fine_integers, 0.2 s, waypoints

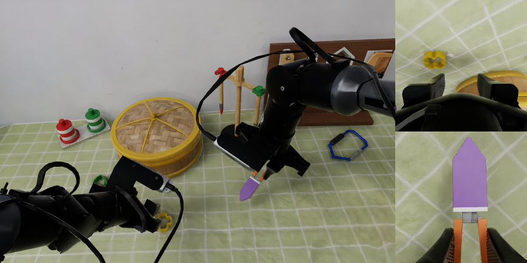R 368 -82 81, 7 10 -99, 67 73 12, 22. L 323 158 52, 57 -26 -78, 52 85 10, 50. Camera 18 20 539, 71 4 -70, -1 -100 -7
36801,-8212,8064,11211,28927,1856,2159,32285,15814,5163,7091,23686,-1155,4975

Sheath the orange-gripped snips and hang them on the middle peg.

39302,-10028,10601,9491,27835,1740,1020,34150,18809,5937,5450,24637,-370,4980
